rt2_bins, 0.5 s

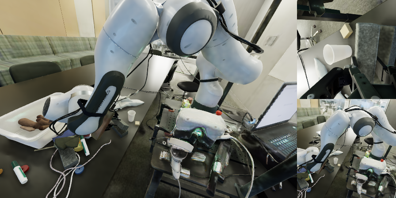R 446 141 83, -36 -67 -65, 25 60 -76, 30. Camera 193 562 563, 17 -84 -52, -95 -28 15

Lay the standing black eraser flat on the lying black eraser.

0 126 129 118 127 128 127 255
